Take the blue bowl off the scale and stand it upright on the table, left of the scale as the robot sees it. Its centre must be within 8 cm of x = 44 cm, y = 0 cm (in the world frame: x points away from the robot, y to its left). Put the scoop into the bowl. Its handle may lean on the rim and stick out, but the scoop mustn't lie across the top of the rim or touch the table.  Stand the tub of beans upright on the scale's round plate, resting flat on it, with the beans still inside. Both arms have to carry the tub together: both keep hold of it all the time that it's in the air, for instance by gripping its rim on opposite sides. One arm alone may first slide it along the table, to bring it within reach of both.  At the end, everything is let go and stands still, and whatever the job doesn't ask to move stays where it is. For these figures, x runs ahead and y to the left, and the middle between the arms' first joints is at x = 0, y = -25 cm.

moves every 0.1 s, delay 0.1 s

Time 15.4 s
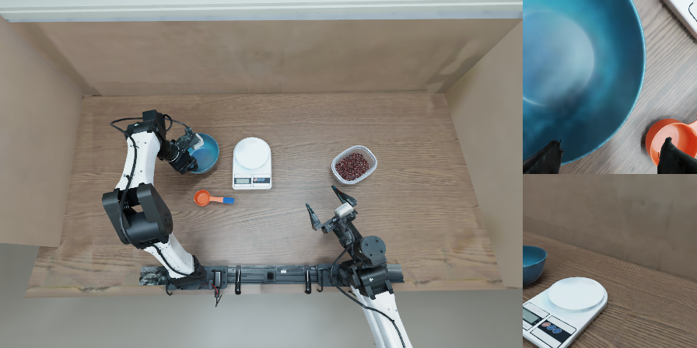C570 R542669302446498584583486554091 L437695336528596506564486424050

L535494455506550520500
L532498459505547519500
L528501462505543517500
L520508471505535514500
L515512477505528512500
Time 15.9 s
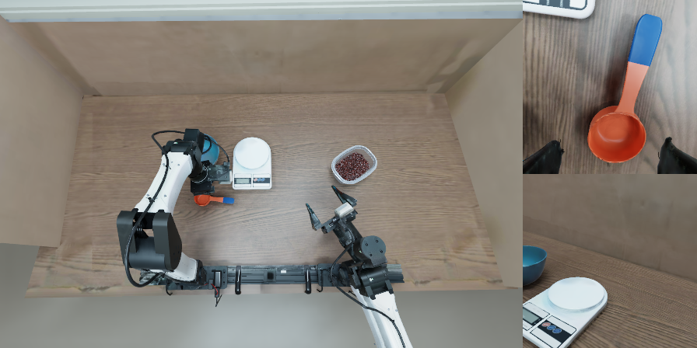C570 R542669302446498584583486554091 L454699317509599495509494401050

L507511488505518509500
L503508494505511506500
L499501501506506504500
L499498501505503503500
L500494503505502502500
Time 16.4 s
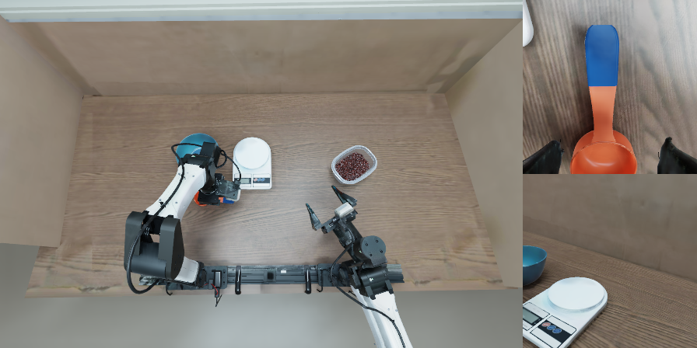C570 R542669302446498584583486554091 L457707311501600494490494401050

L501492503505502502500
L501491503505502501500
L502491503504502501500
L501491503504502501500
L501490504505501501500
L501490504505501501500
L501490504505501501500
L501490504505501501500
L501490504505501501500
L501490504505501501500
L501490504505501501500
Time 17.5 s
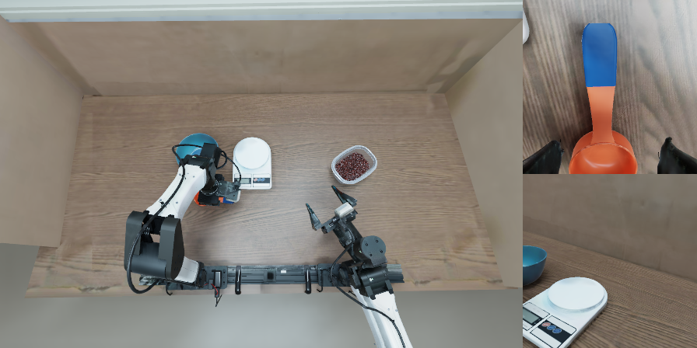C570 R542669302446498584583486554091 L457707311501600495489495401050

L501492503504501501500
L501495502
L501498502
L500498501
L500498501
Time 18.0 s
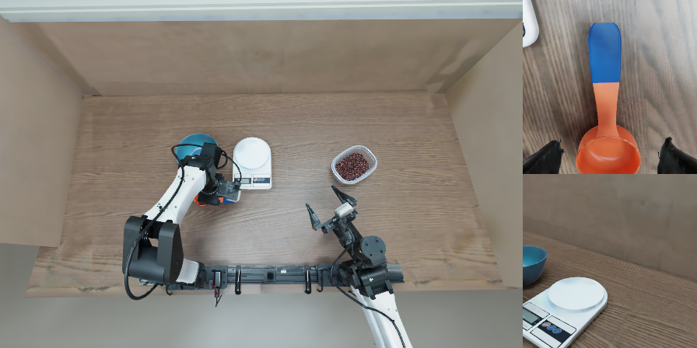C570 R542669302446498584583486554091 L457705311500600498488498401050

L500498501
L500498501
L500498501
L501499501
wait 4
L500505501
L500511501
L500525498499499500500
L500536495497498501500
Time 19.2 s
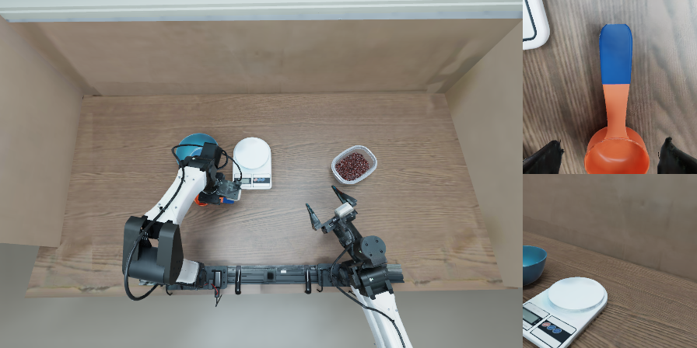C570 R542669302446498584583486554091 L457706313500600502488502401050

L499540493495498501500
L499541490494498501500
L498532491495498501500
L498525491495498501500
L498519492495498501500
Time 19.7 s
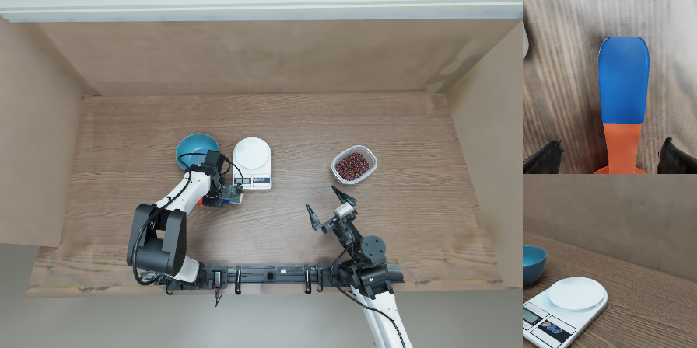C570 R542669302446498584583486554091 L458718313500600503488503401050

L499516493495499501500
L499513493495499501500
L499512493495499501500
L498511493496499501500
L499510493496499500500
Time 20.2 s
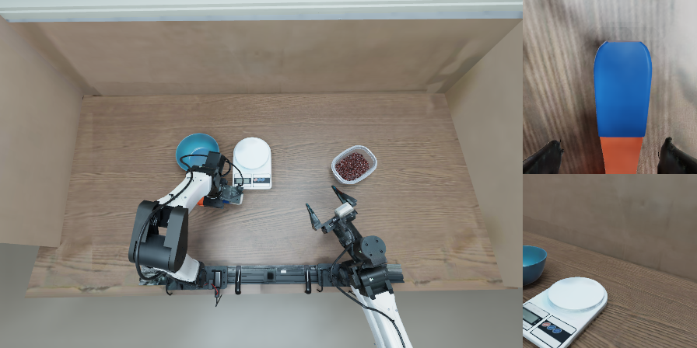C570 R542669302446498584583486554091 L458720313500600502489502401050

L499510493496499500500
L499509494496499500500
L498509494496499501460
L498509494496499501460
L498509494496499501471
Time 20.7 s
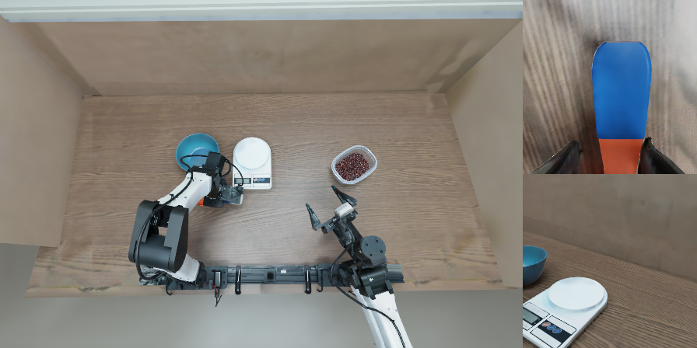C570 R542669302446498584583486554091 L458720313500600502489502401024

L499509494496499500483
L499509494496499500483
L499509494496499500483
L498502494496499501490
L498495494496499501490
L499479496497499501490
L500463501
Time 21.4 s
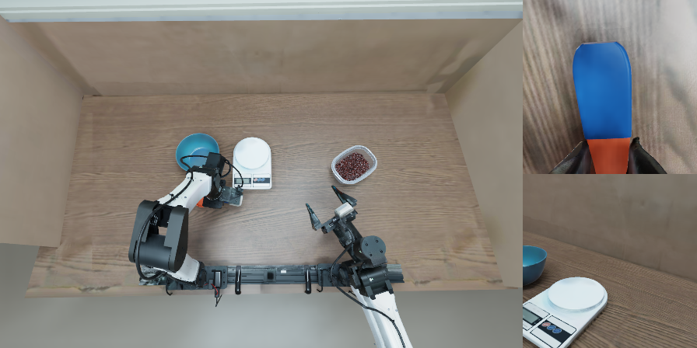C570 R542669302446498584583486554091 L457720310499600498489497401018

L502454512504499499490
L504451518508499498490
L503461516507499498490
L502469512506499498490
L502477511505499499490
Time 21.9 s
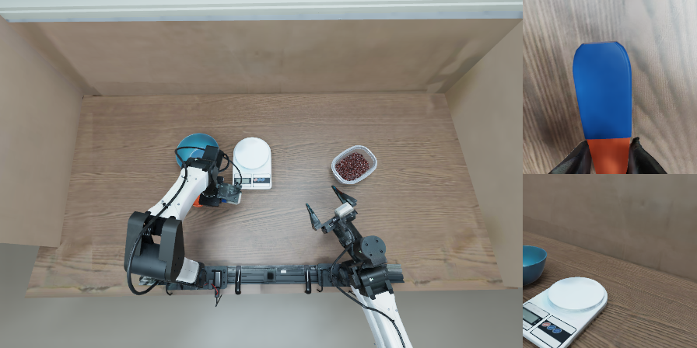C570 R542669302446498584583486554091 L457708309498600494489494401018

L502480510505499499490
L501483510505499499490
L501485509505499499490
L501485510506499499490
L501486510506499499490
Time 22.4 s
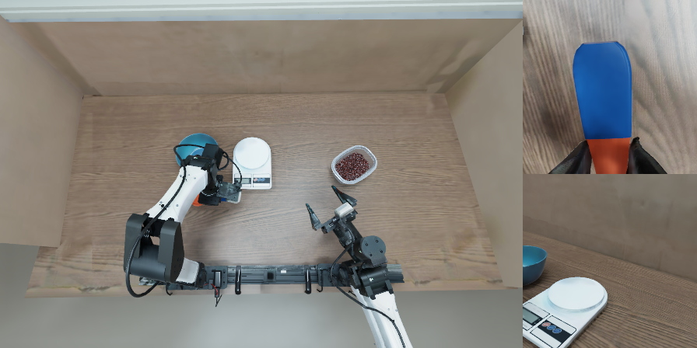C570 R542669302446498584583486554091 L457706310498600494489494401018

L501486510505500499490
L501487509505500499490
L501487509505500499490
L501487509505500499490
L501487509505500499490
L502487509505500499490
L501488508504500499490
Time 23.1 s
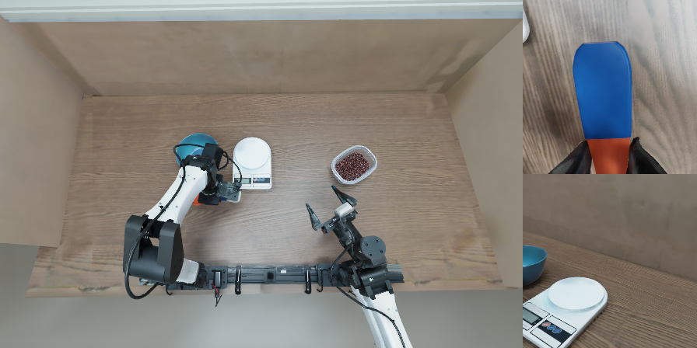C570 R542669302446498584583486554091 L457705311499600496489496401018

L501493505
L500496503
L500496502
L500496502
L500496502
L500496502
L500496502
L501497503
L501497502
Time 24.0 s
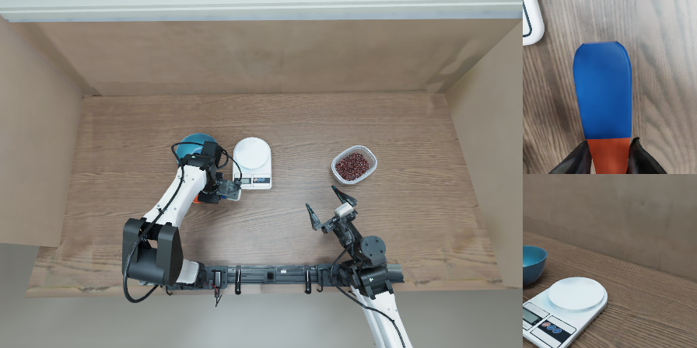C570 R542669302446498584583486554091 L457703312499600498489498401018

hold
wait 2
L498496505501496498490
L497493508502492497490
L495484519504483494490
L491478526505474490490
